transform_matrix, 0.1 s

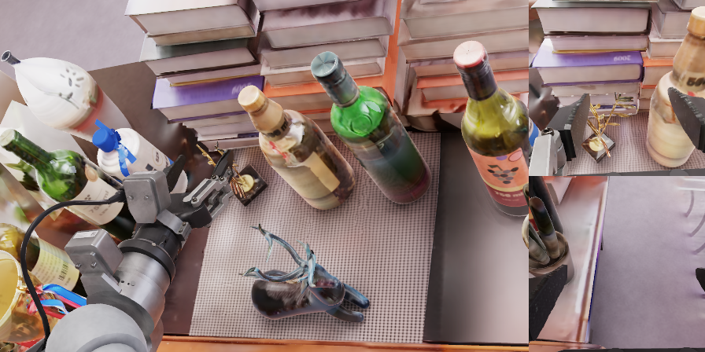R 409 -226 151, 78 9 -62, 14 -99 4, 100. L 488 288 211, 91 9 -41, 10 -100 0, 64. Camera 155 -212 859, 37 50 -78, 22 -87 -45
right matrix: 0.611 0.137 0.779 0.409 0.113 -0.990 0.086 -0.226 0.783 0.035 -0.621 0.151; gripper: 0.100
left matrix: 0.409 0.097 0.907 0.488 0.038 -0.995 0.089 0.288 0.912 -0.002 -0.411 0.211; gripper: 0.064

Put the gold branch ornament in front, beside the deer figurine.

left matrix: 0.358 0.174 0.917 0.465 0.056 -0.985 0.165 0.315 0.932 -0.008 -0.362 0.156; gripper: 0.065
